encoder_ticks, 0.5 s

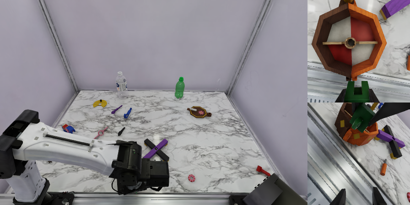R joints 119 126 79 -56 63 69, -38 -19 54, 83 34 -44, 55 -66 52, 30. L joints -89 106 81 -66 -15 -102, 50 62 90, 26 3 -96, 22 -98 2, 30. Camera -174 1 659, 77 -1 -64, 0 -100 1
3400,3477,2942,1416,2761,2829,30,1036,3259,2975,1293,1881,893,30

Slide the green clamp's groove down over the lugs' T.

3400,3477,2943,1418,2761,2829,31,1027,3251,2963,1276,1882,884,18
